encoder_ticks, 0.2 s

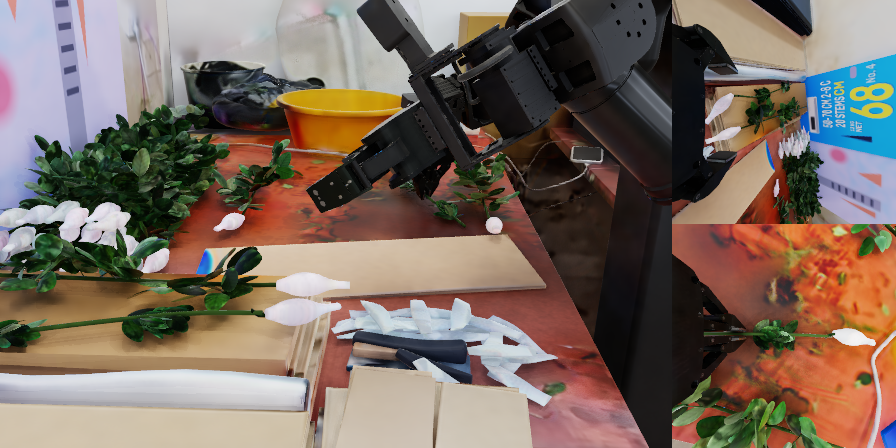R joints 37 -60 22 -130 -111 -30 -73, 196 -358 27, 11 -24 -97, -93 -37 -1, 6. L joints 24 7 25 -152 -18 69 -55, 362 332 241, 80 -22 -56, -26 -97 0, 107. Camera 319 1005 452, 4 -94 -34, -100 -4 0
2475,1361,2302,567,786,1706,1221,6,2316,2124,2336,323,1845,2837,1422,107

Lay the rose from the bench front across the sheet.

2483,1353,2295,553,783,1699,1213,3,2316,2124,2336,323,1845,2837,1422,107
